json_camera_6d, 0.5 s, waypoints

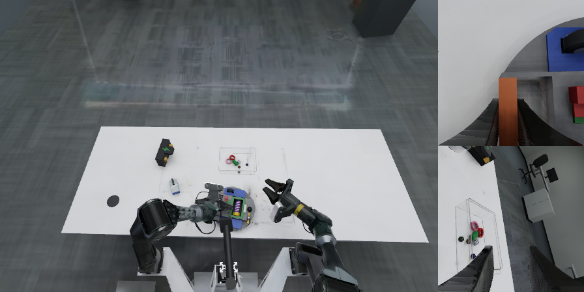R 194 158 897, -66 -49 57, 18 -83 -52, 30. L -16 253 1058, 11 5 99, 98 14 -12, 13. Camera 1059, -2 -53 -85
{"right": {"position": [0.194, 0.158, 0.897], "rotation": [-0.732, 0.242, -0.637, 0.178, -0.835, -0.521], "gripper": 0.030}, "left": {"position": [-0.016, 0.253, 1.058], "rotation": [0.148, -0.988, 0.033, 0.983, 0.144, -0.115], "gripper": 0.013}}

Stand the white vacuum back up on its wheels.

{"right": {"position": [0.194, 0.158, 0.897], "rotation": [-0.734, 0.241, -0.635, 0.177, -0.836, -0.520], "gripper": 0.030}, "left": {"position": [-0.011, 0.236, 1.010], "rotation": [-0.061, -0.993, 0.102, 0.961, -0.086, -0.264], "gripper": 0.000}}
